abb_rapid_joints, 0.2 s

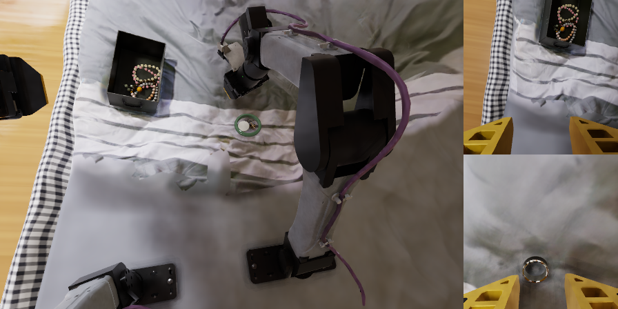R joints 4 122 86 -38 -8 -22, 459 -126 21, 27 16 -95, 45 -89 -2, 29. L joints 12 77 100 -84 7 11, 277 218 318, 50 -1 -87, -1 -100 1, 39. Camera 72 -4 591, 32 -12 -94, -15 -99 8
T_ROB_R: MoveAbsJ [3.9,122.1,86.4,-37.7,-7.9,-21.5], vmax, fine, tool0;
T_ROB_R: g_MoveTo 28.6;
T_ROB_L: MoveAbsJ [11.8,77.4,100.3,-83.9,6.7,10.8], vmax, fine, tool0;
T_ROB_L: g_MoveTo 38.6;

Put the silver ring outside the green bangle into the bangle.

T_ROB_R: MoveAbsJ [5.0,123.3,86.0,-36.8,-6.2,-20.5], vmax, fine, tool0;
T_ROB_R: g_MoveTo 29.1;
T_ROB_L: g_MoveTo 37.7;
